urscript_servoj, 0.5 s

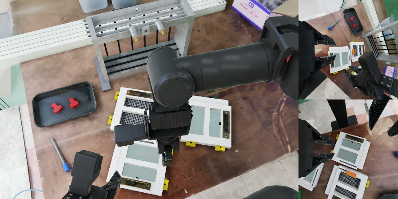R joints -84 -26 91 -104 -108 86 -21, 307 -53 68, -13 2 -99, 97 -21 -13, 34. L joints -93 77 -114 -153 107 30 50, 293 120 133, 47 -33 -82, -57 -82 0, 43. Camera 155 50 783, 42 -15 -89, -34 -94 0
servoj([-1.4693, -0.4468, 1.5845, -1.8136, -1.8893, 1.5093, -0.3622]) # right
rq_move(174) # right
servoj([-1.6174, 1.3391, -1.9861, -2.6711, 1.8617, 0.5163, 0.8801]) # left
rq_move(153) # left

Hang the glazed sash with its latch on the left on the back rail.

servoj([-1.6637, -0.2038, 1.9044, -1.5852, -2.4529, 1.2470, -0.7583]) # right
rq_move(150) # left
